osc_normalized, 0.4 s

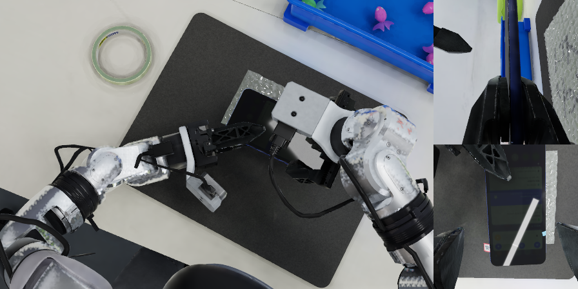R 295 -1 139, -3 40 -92, 100 2 -2, 83. L 289 62 81, 66 -75 -2, -2 1 -100, 9. Camera 98 25 990, 16 8 -98, 46 -89 0

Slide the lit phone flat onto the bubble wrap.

[0.002, -0.002, -0.005, -0.009, -0.019, -0.005, -1.00, 0.000, 0.000, 0.000, 0.000, 0.000, 0.000, 1.00]
